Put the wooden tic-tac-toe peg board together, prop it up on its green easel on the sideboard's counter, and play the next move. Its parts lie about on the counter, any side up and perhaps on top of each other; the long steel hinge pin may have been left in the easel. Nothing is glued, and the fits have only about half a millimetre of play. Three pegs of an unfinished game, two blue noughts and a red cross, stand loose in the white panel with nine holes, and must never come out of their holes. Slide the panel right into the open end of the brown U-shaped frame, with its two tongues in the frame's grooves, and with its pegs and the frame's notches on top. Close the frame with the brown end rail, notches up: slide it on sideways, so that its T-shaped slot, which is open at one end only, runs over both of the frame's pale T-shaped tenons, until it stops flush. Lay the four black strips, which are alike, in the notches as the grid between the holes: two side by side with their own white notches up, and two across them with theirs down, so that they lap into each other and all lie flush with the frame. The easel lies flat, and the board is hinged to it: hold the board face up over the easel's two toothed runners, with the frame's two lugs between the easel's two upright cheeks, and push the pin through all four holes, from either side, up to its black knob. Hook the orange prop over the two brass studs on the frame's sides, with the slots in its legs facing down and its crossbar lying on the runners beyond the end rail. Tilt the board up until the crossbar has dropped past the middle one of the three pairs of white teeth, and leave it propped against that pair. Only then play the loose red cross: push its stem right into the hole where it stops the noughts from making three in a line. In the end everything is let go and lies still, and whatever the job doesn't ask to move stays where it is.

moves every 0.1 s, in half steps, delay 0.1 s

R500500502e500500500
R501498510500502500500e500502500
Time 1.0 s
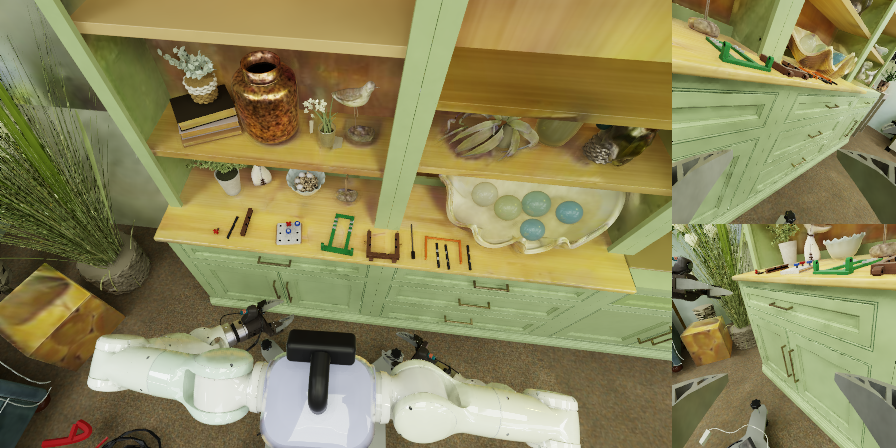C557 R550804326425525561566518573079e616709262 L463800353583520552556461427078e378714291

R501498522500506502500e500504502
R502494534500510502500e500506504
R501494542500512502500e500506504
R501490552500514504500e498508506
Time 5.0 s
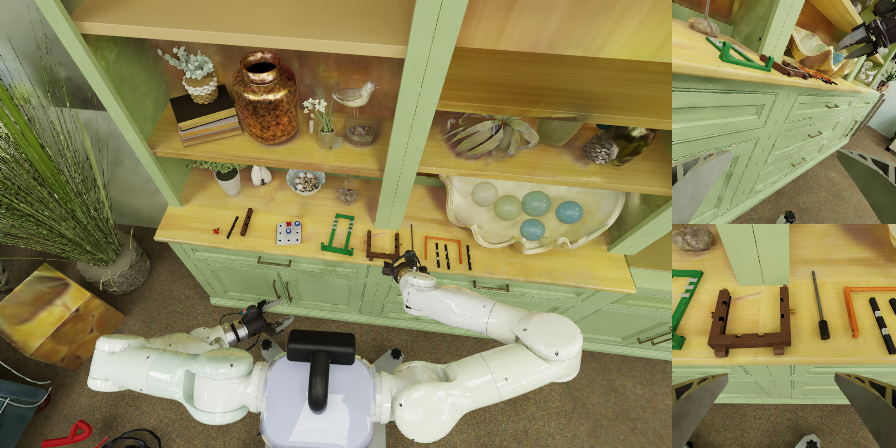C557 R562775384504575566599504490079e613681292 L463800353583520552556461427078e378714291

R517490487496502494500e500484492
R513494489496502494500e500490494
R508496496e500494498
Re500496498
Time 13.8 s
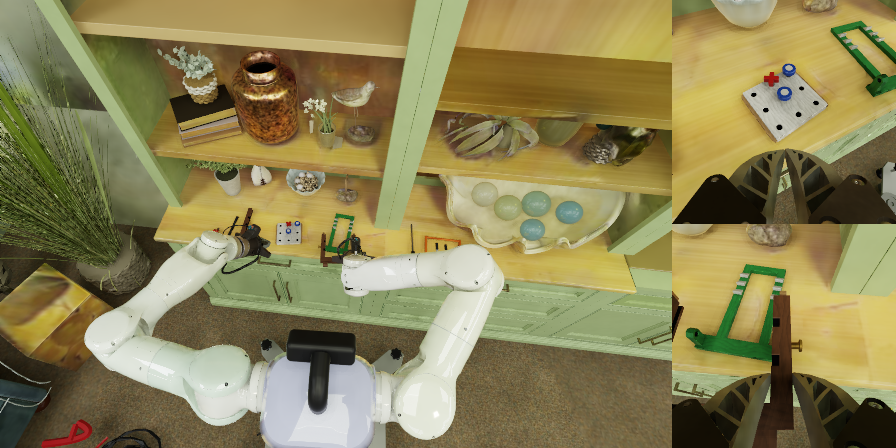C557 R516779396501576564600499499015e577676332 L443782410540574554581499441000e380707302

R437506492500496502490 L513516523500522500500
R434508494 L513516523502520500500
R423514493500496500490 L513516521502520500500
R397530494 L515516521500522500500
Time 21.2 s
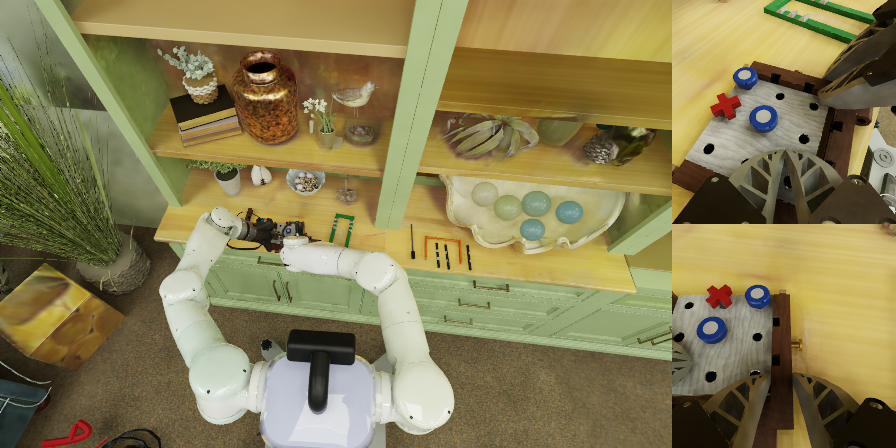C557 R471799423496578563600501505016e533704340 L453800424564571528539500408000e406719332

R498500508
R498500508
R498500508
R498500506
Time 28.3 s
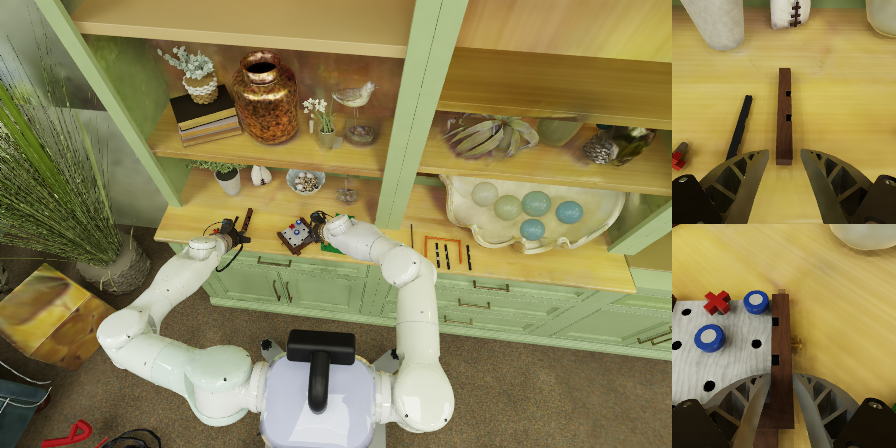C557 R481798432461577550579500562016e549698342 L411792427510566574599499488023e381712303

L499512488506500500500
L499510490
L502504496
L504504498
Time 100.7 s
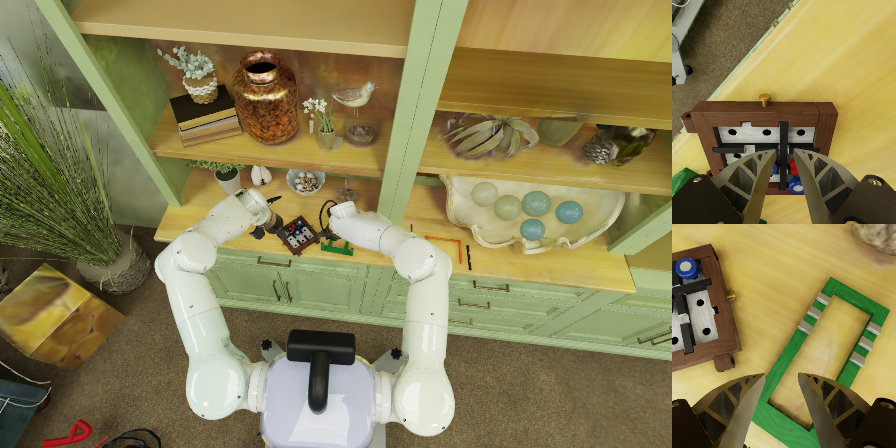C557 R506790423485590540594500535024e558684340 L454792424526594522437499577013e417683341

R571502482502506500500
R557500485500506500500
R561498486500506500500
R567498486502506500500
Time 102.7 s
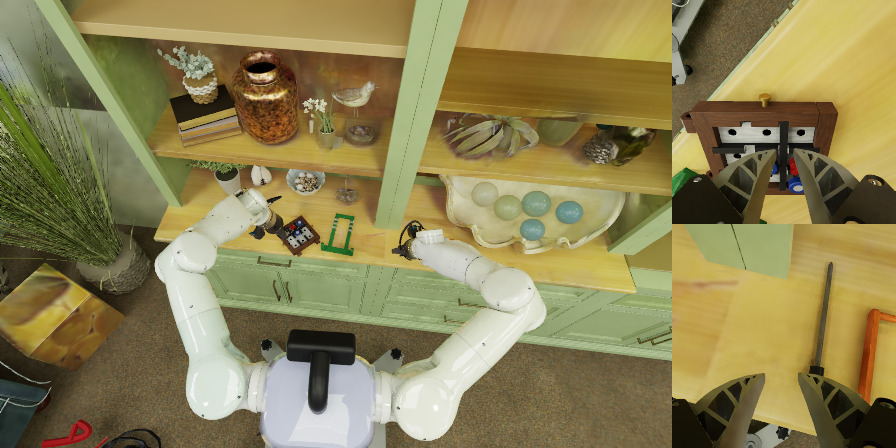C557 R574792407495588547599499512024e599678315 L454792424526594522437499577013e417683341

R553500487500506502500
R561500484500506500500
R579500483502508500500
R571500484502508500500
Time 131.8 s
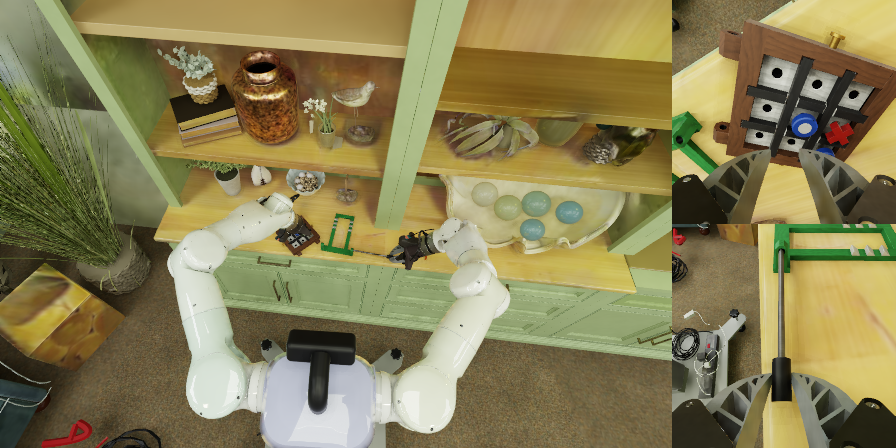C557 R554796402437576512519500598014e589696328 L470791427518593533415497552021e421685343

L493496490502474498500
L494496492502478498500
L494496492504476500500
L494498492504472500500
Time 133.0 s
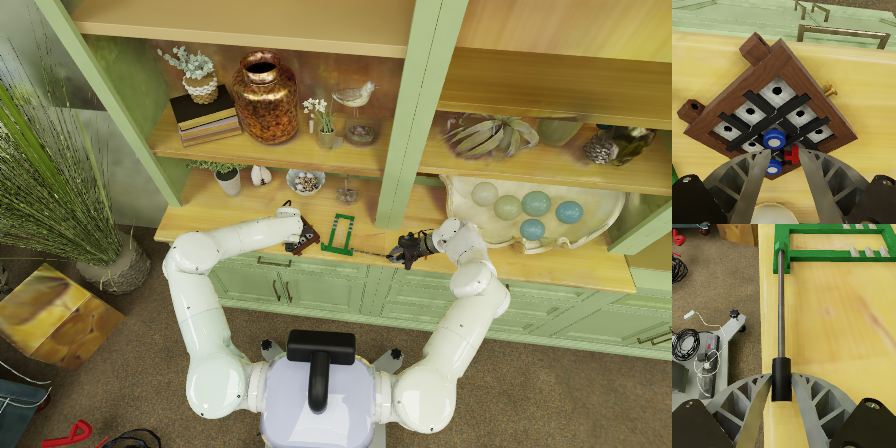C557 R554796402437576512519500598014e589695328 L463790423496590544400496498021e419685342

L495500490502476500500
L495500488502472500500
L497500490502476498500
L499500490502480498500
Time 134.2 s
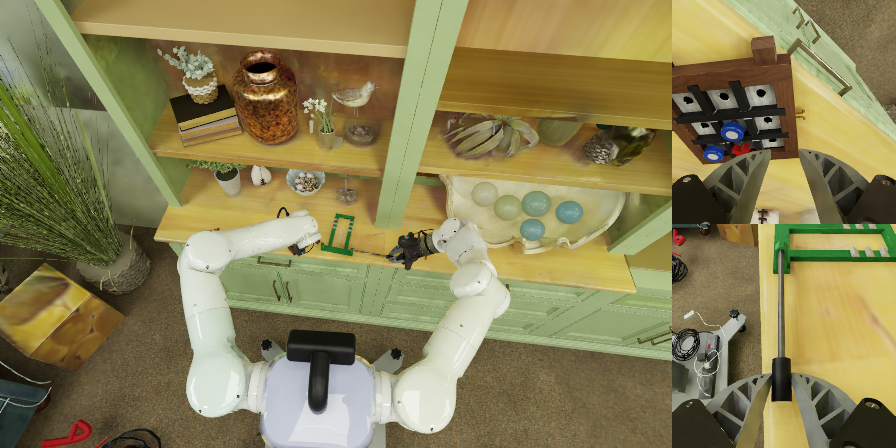C557 R554796402437576512519500598014e589695328 L457789418471587540418500442021e425688345

L500500494500484500500
hold
hold
hold
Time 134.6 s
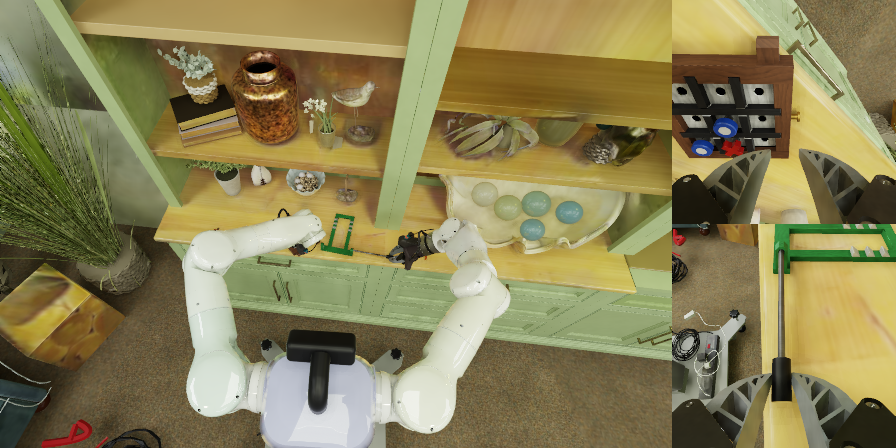C557 R554796402437576512519500598014e589695328 L457789417468587538423500437021e427690346

hold
L498520504
L496540508
L494548508
L492544508
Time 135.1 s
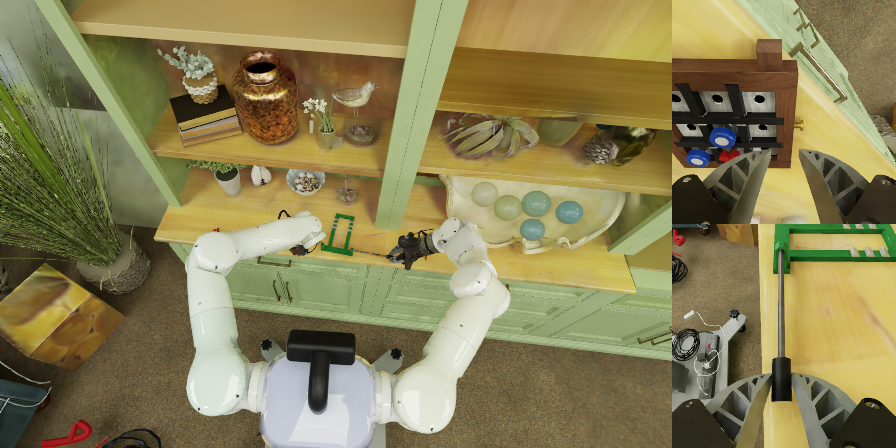C557 R554796402437576512519500598014e589695328 L457795418469587538423500436021e428692346

L492534506
L494526504
L496512504
L498504502
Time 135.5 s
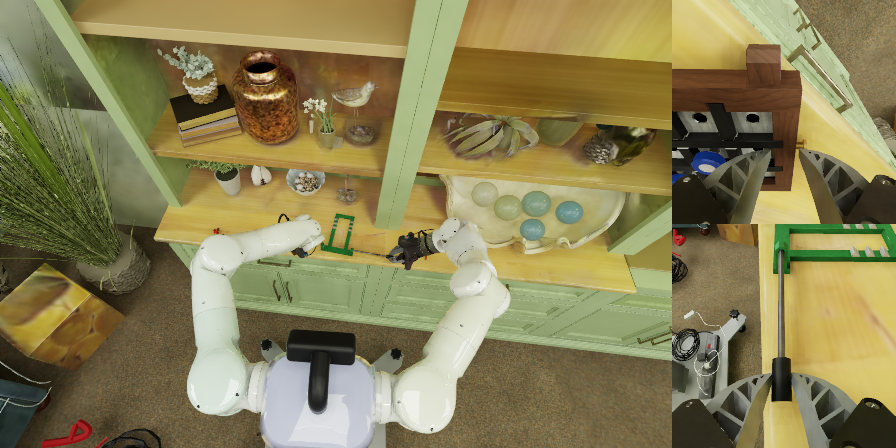C557 R554796402437576512519500598014e589695328 L456800419469587538423500436021e429696346

L500500502502502500479
L500500502502502500479
L498500502500500500485
L498500502500500500485
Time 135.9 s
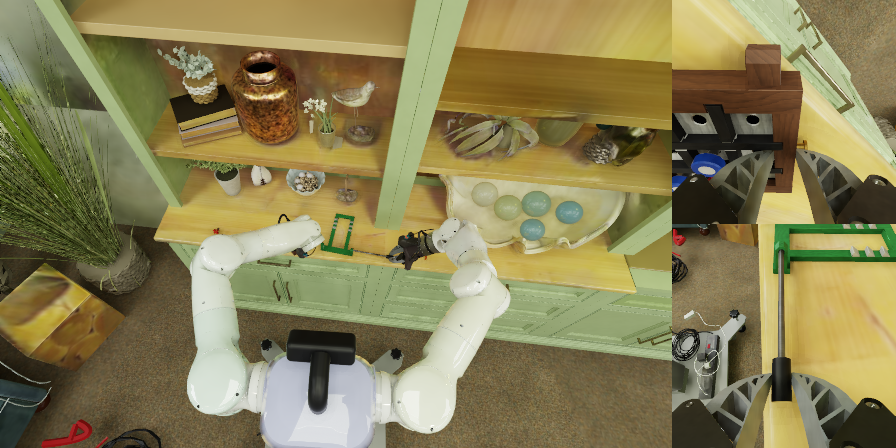C557 R554796402437576512519500598014e589695328 L456800419469587538422500437015e429696346

L498500502502500500485
L500484500
L500468500
L500456502
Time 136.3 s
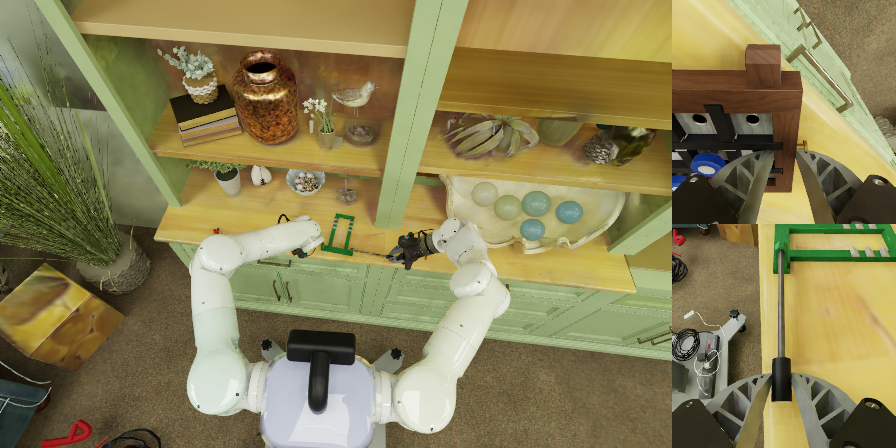C557 R554796402437576512519500598014e589695328 L455798419469587539422500437015e429695346

L500454504
L502470504
L502488504
hold
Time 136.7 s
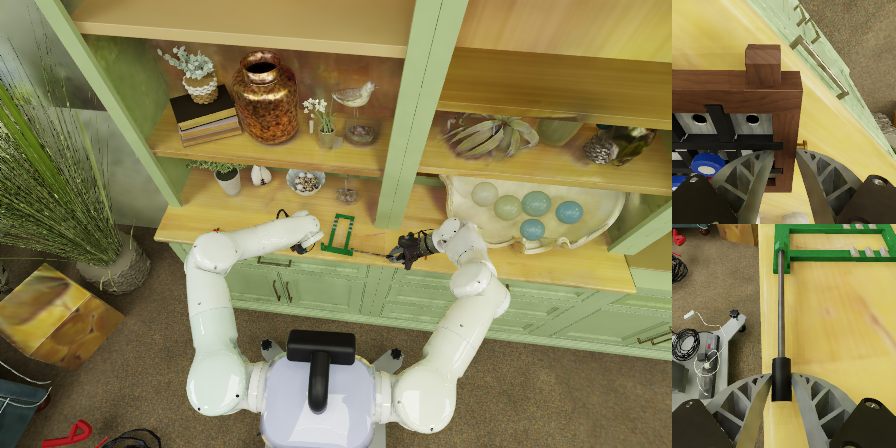C557 R554796402437576512519500598014e589695328 L455793419469587539422500437015e428691346

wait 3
L513496515500508500490
L526494531500514500490
L541490550502522500490
L552490559500528500490
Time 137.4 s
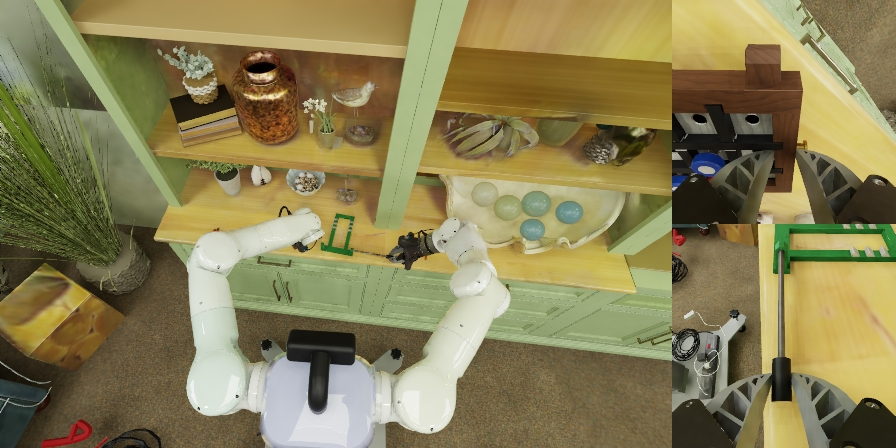C557 R554796402437576512519500598014e589695328 L460792424473587541416500445015e430692346

L549490549502526500490
L542490540502522500490
L536494526500520500490
L531492522502518500490
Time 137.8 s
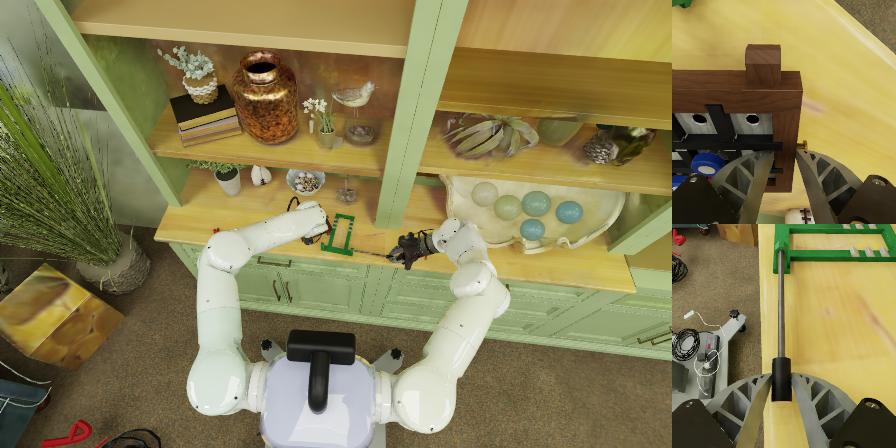C557 R554796402437576512519500598014e589695328 L469790432480587545408500460015e435692347

L537492520502522500490
L539490522502526500490
L535490520502522500490
L527490514502518502490
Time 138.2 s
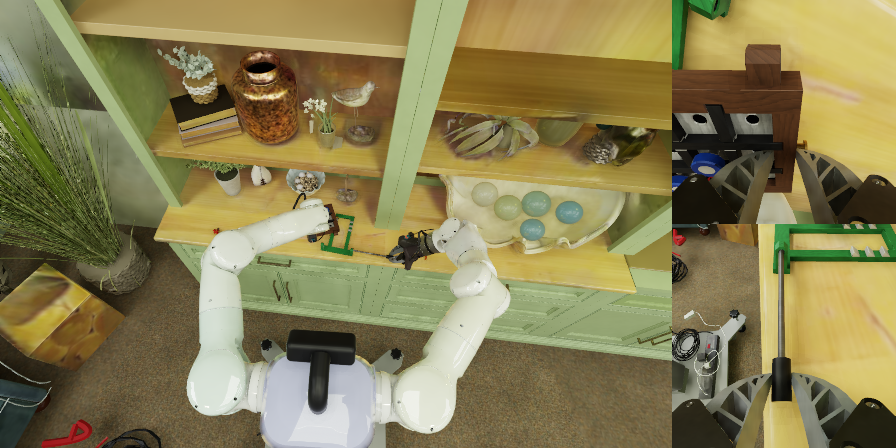C557 R554796402437576512519500598014e589695328 L477789435488587547403500476015e437692348

L533490512502522502490
L541490514502526500490
L535490510502522500490
L526490506502518500490
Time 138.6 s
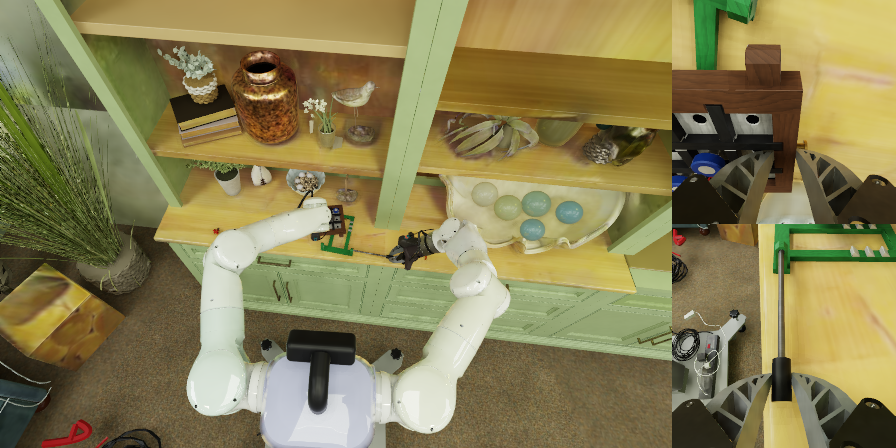C557 R554796402437576512519500598014e589695328 L484788437496587549400500492015e438691348

L534490498500524500490
L543490487500530500490
L541490482502528502490
L535490478500526502490
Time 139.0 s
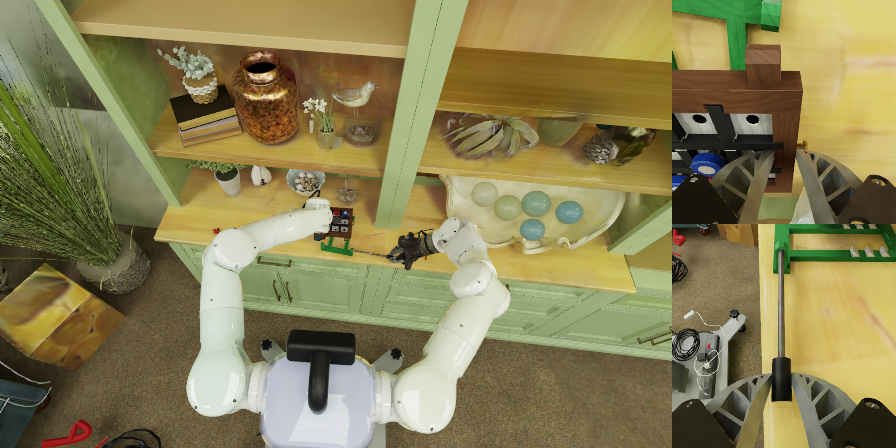C557 R554796402437576512519500598014e589695328 L492787435505587549401500511015e438689348

L523502483500518500490
L510512493502508500490
L500512498
L500506498
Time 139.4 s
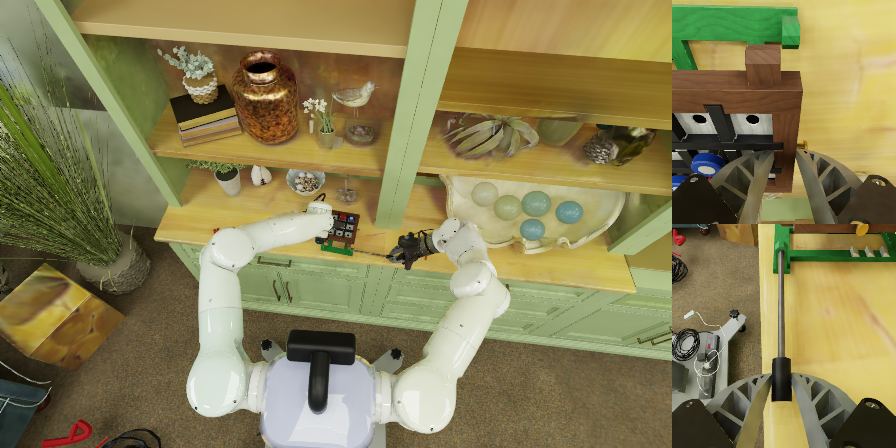C557 R554796402437576512519500598014e589695328 L495788432509587549402499519015e437688347

hold
hold
L502504500500502494490
L502506500497502490490
L496508500497500488490
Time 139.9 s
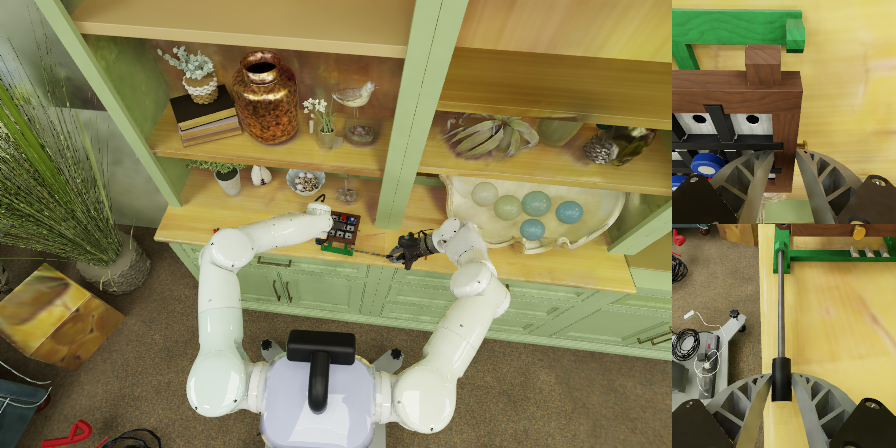C557 R554796402437576512519500598014e589695328 L495789432512587548402503520015e436689347

L498506502497500488490
L498510500497500490490
L498512500500500492490
L496512502
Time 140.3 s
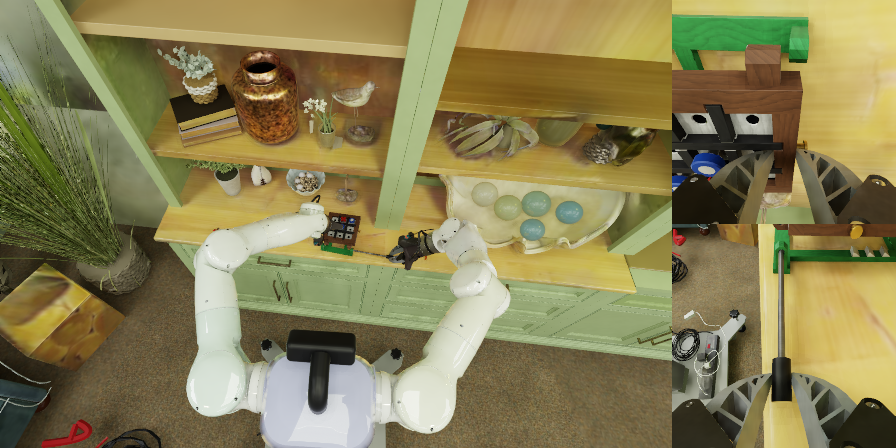C557 R554796402437576512519500598014e589695328 L496791432519586547403510520015e433690347

L498514500
L496510500
L492502504
L494498504
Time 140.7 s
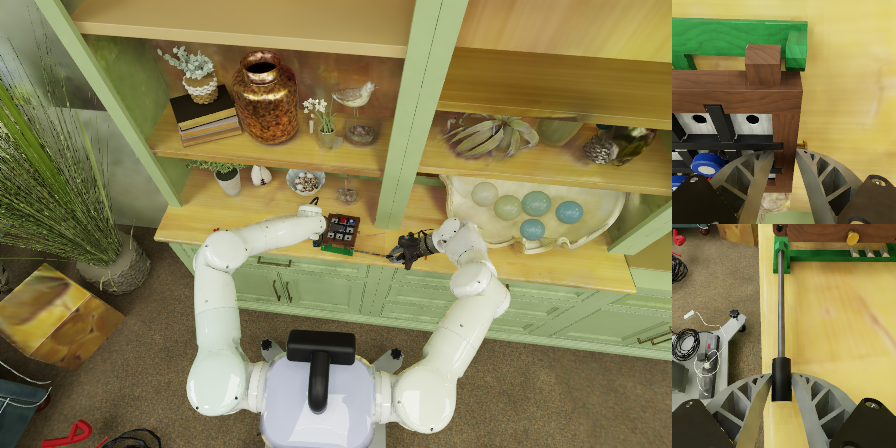C557 R554796402437576512519500598014e589695328 L495792431519586546403511521015e433691347

L496498504
L498500502500498502490
L498502502502498506490
L500502502502500508490
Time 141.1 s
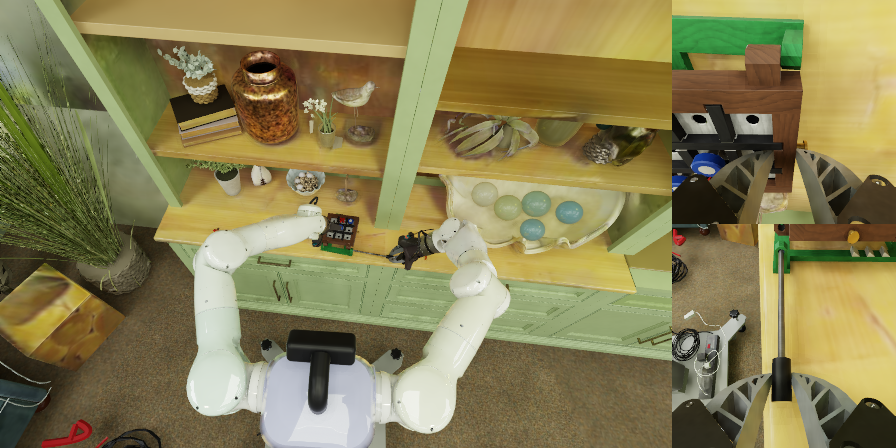C557 R554796402437576512519500598014e589695328 L494792432517586547402509520015e433691347

L502502500500500508490
L500502502502500508490
L500502502502500508490
L500504500500500508490
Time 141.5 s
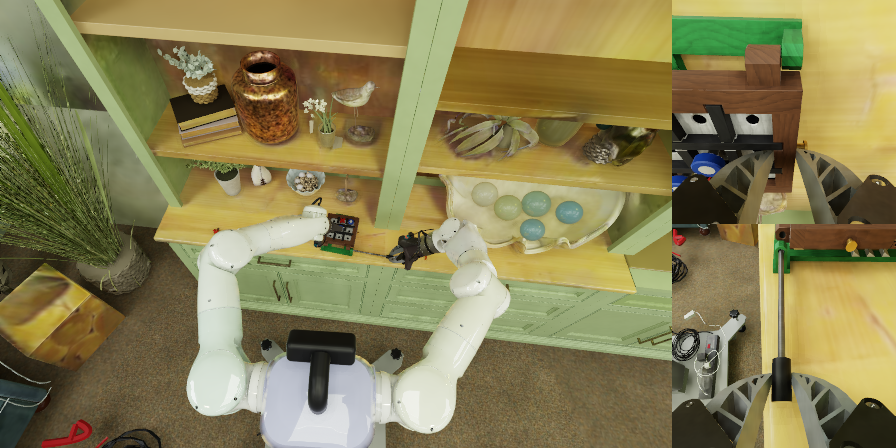C557 R554796402437576512519500598014e589695328 L495793432513587548402503520015e436691348

L500504500500500506490
L500508500
L498510498
L498506500
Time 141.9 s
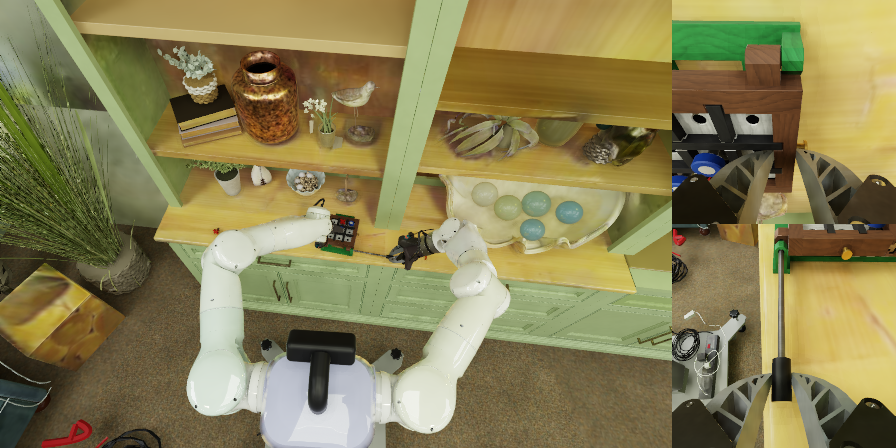C557 R554796402437576512519500598014e589695328 L495794431511587548402501520015e438692348

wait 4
L500500500
hold
hold
R496500500500502500490
R492500498
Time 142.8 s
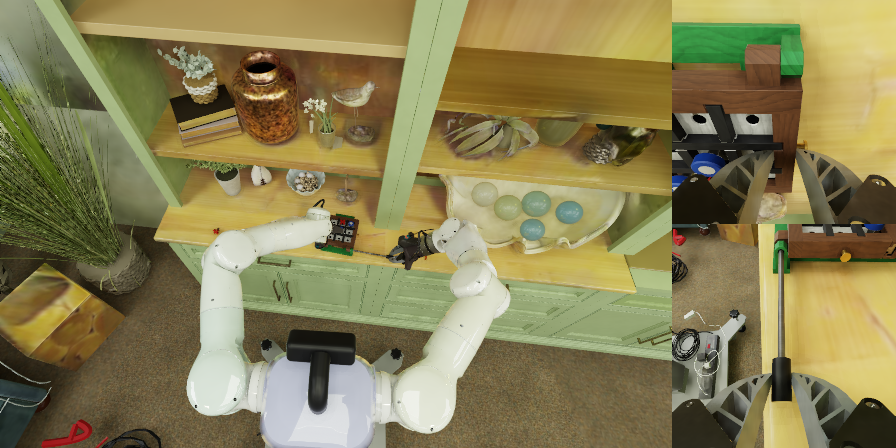C557 R554796403437576513520500598014e589695328 L495795431510587548402501520015e438692348

R494500496
R494500498
R494500500
R492500500
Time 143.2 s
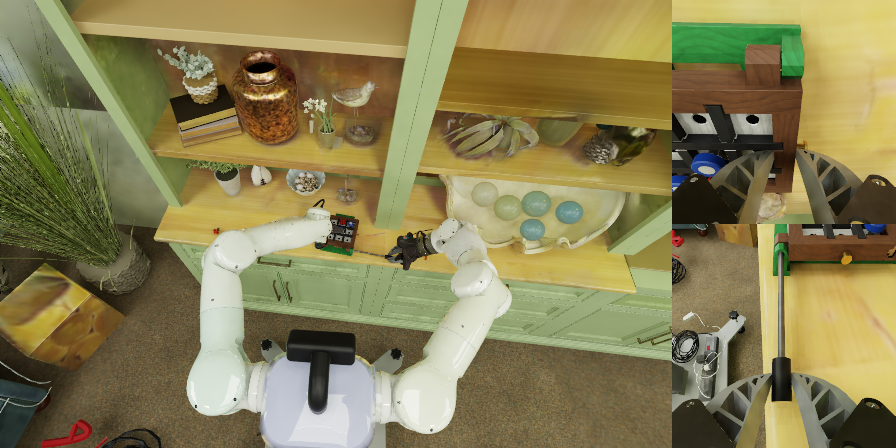C557 R553796402437576513520500598013e589694328 L495795431510587548402501520015e438692348

R490500501
R488500503
R488500503
R492500500
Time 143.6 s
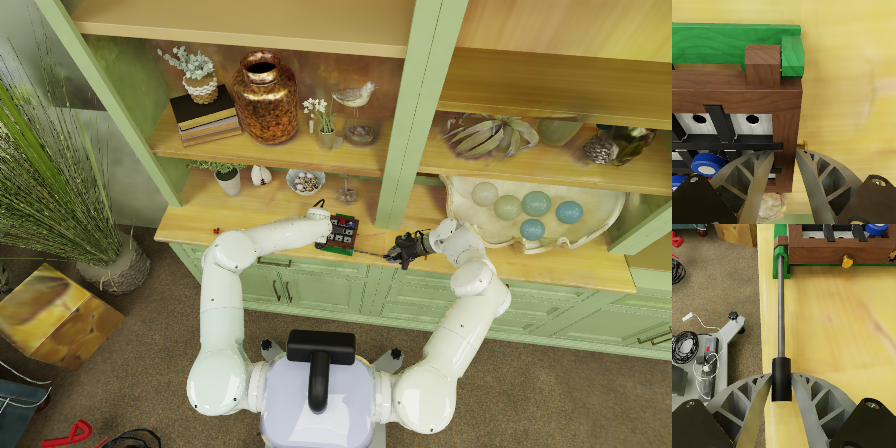C557 R551796403437576513520500598013e589694328 L495795431510587548402501520015e438692348

R494500500
hold
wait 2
R486500503
R474500504
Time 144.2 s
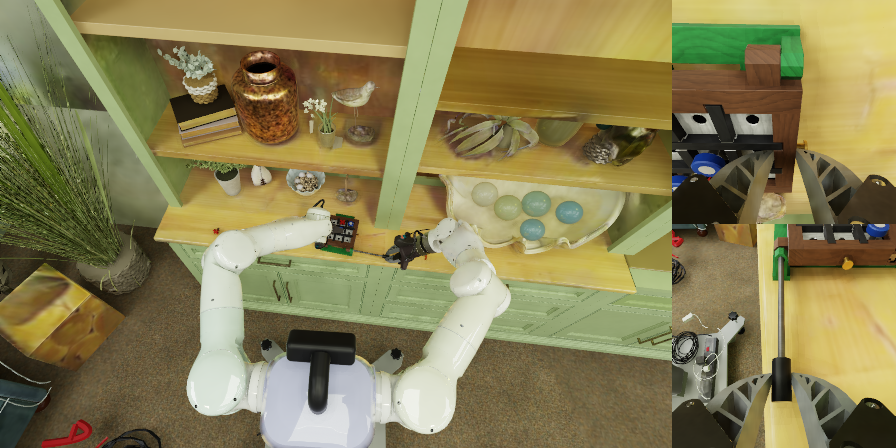C557 R550796403437577513520500598014e588694329 L495795431510587548402500520015e438692348

R468498506
R472498506
R472498506
R470498506
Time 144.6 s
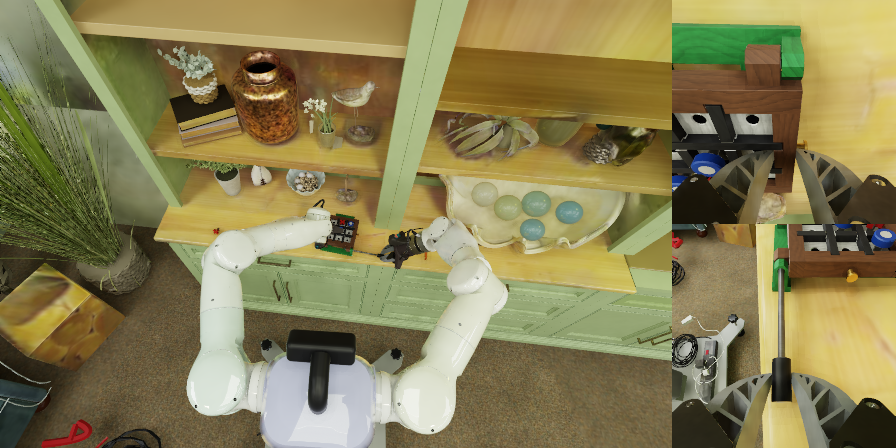C557 R545796404437577513520500598014e586693330 L495795431510587548402500520015e438692348

R470498506
R472498506
R474498504
R476498503
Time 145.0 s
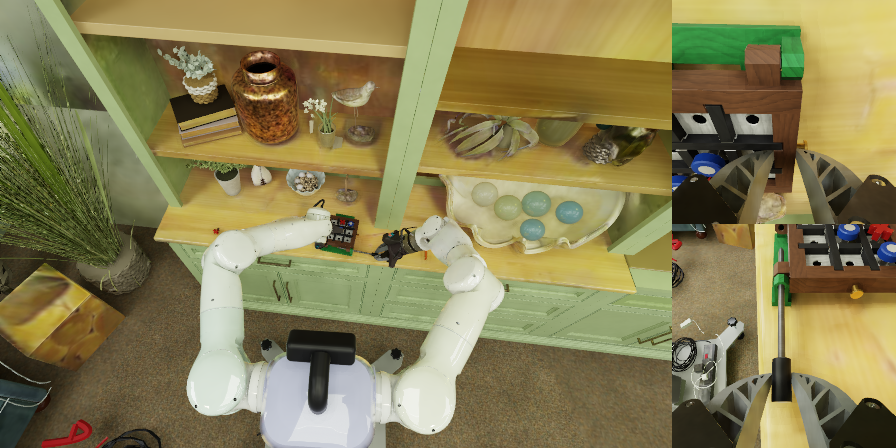C557 R540796405437577513520500598014e584693331 L495795431510587548402500520015e438692348

R478498503500502500490
R480498503
R482498503
R484498503
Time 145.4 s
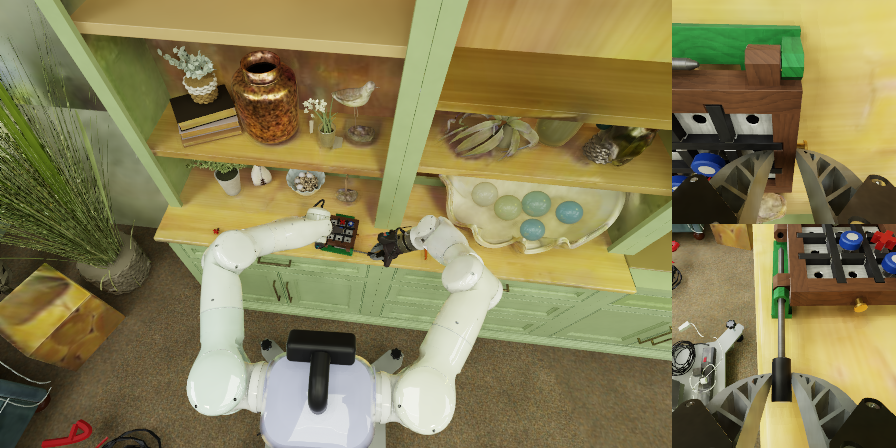C557 R536796405437577513521500598014e583692331 L495795431510587548402501520015e438692348

R484498503
R486498503
R486500503
R488500503
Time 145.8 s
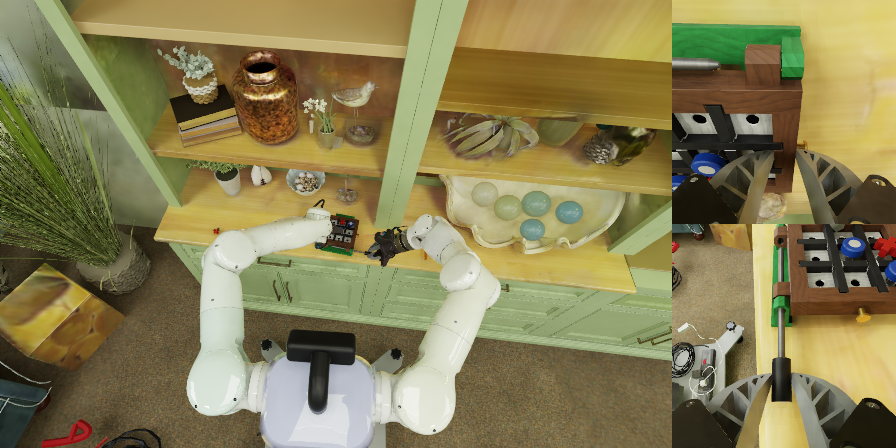C557 R534796406437577514521500598014e582692332 L495795431510587548402501520015e438692348

R488500503
R488500503
R488500503
R492500500
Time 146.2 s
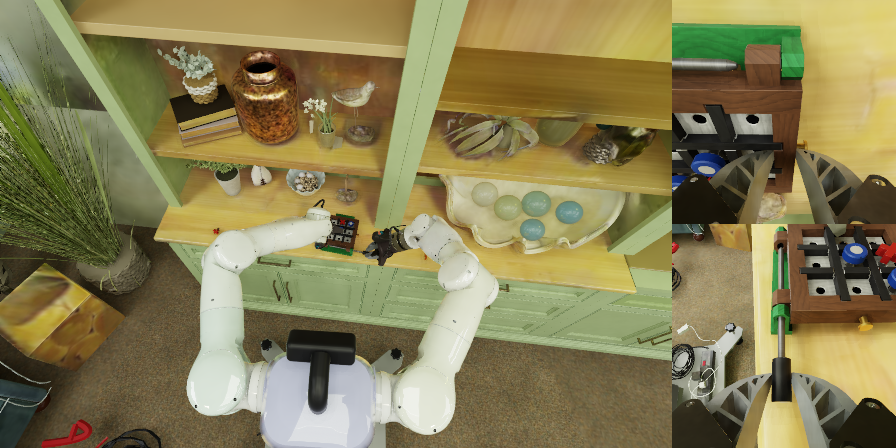C557 R532796407437577513521500598014e581692333 L495795431510587548402501520015e438692348

R492500500
R490500503
R488500503
R490500503
